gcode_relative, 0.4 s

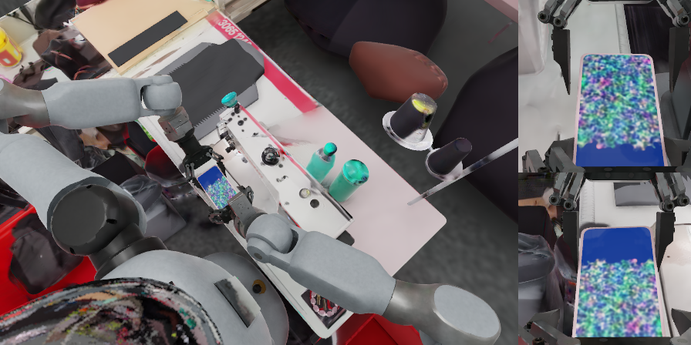R 206 251 192, 3 67 -74, 100 -5 0, 93. L 212 299 187, -4 -67 -74, -100 6 0, 75. Camera 118 -10 1069, 23 27 -94, 76 -65 0

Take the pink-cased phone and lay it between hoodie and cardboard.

T1 G91 G1 X0.7 Y-13.1 Z23.7 A-0.1 B-0.1 C0.0 S93.5
T2 G91 G1 X0.9 Y29.8 Z2.1 A0.0 B0.0 C-0.2 S55.5
